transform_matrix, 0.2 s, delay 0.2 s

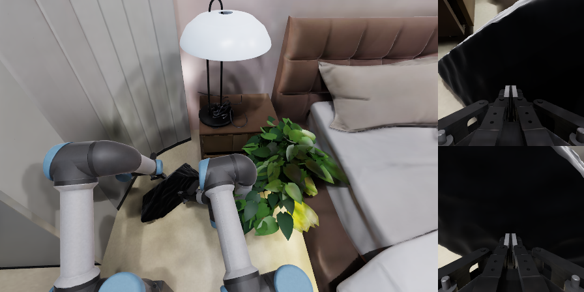R 539 169 82, 41 78 -47, 85 -52 -12, 1. L 636 278 128, -1 -59 -81, -100 4 -1, 1. Camera -105 -23 1187, 68 -3 -73, -4 -100 0
right matrix: 0.337 0.847 0.411 0.539 0.354 -0.519 0.778 0.169 0.872 -0.117 -0.475 0.082; gripper: 0.001
left matrix: -0.036 -0.999 -0.012 0.636 -0.809 0.037 -0.587 0.278 0.587 -0.011 -0.809 0.128; gripper: 0.001

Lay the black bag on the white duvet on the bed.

right matrix: 0.328 0.849 0.415 0.527 0.352 -0.517 0.780 0.161 0.876 -0.110 -0.469 0.117; gripper: 0.000
left matrix: -0.035 -0.999 -0.017 0.629 -0.806 0.038 -0.590 0.278 0.590 -0.006 -0.807 0.163; gripper: 0.000
